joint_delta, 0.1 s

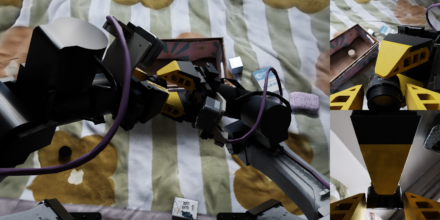R joints 24 73 36 80 -57 -18, 213 -1 424, 3 93 37, 56 -32 76, 34. L joints -44 75 106 -69 9 -9, 210 13 436, 46 -65 -61, -69 -69 21, 39. Camera -8 -4 865, 38 -1 -93, 0 -100 1

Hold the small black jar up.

R502500501497503502466 L499497503506497502512
